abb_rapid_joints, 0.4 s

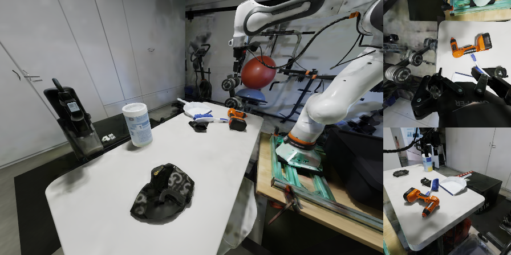R joints -7 -15 -3 -114 -15 97 -8, 449 -148 328, -9 -23 -97, 0 97 -23, 88. Camera 306 754 431, 40 -74 -54, -87 -50 4
MoveAbsJ [-7.2,-15.3,-3.4,-114.2,-14.5,97.1,-8.4], vmax, fine, tool0;
g_MoveTo 87.7;

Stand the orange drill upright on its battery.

MoveAbsJ [-7.8,-14.6,-4.1,-116.6,-11.2,97.5,-2.2], vmax, fine, tool0;
g_MoveTo 78.0;
